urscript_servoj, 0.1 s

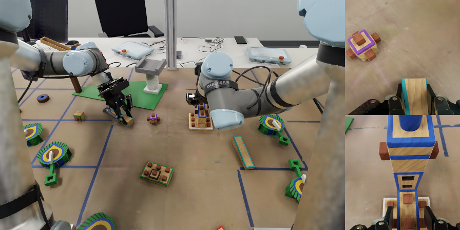R joints 104 -72 126 -176 -98 13, 545 -138 93, 52 -1 -85, -3 -100 -1, 46. L joints -87 -119 -102 -69 68 132, 525 171 30, -29 -40 -87, -82 58 1, 32. Camera -67 -31 587, 74 2 -67, 2 -100 -1
servoj([1.8144, -1.2541, 2.2000, -3.0692, -1.7057, 0.2353]) # right
rq_move(121) # right
servoj([-1.5170, -2.0730, -1.7779, -1.2115, 1.1935, 2.3116]) # left
rq_move(162) # left

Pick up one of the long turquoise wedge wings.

rq_move(120) # right
servoj([-1.5174, -2.0441, -1.7623, -1.2534, 1.1934, 2.3112]) # left
rq_move(255) # left
